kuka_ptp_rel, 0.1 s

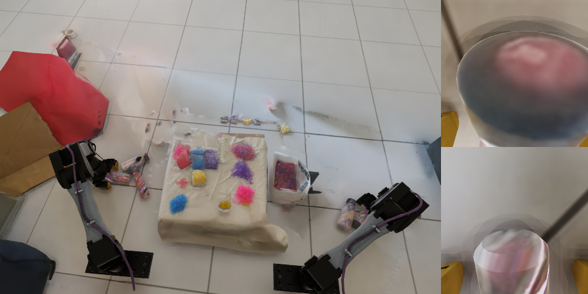R joints -49 161 102 -22 0 1, 319 -676 -213, 10 -13 -99, -77 -64 0, 83. L joints 33 166 114 -47 11 -53, 384 520 -213, -2 -25 -97, 100 -6 -1, 84. Camera -87 -27 971, 50 3 -87, 8 -100 1

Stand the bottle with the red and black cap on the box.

R: PTP_REL {A1 0.03, A2 -0.77, A3 -1.71, A4 0.61, A5 0.10, A6 0.04}
R: GRIP(83.0)
L: PTP_REL {A1 -0.04, A2 -0.04, A3 -0.16, A4 0.12, A5 0.00, A6 -0.04}
L: GRIP(84.1)
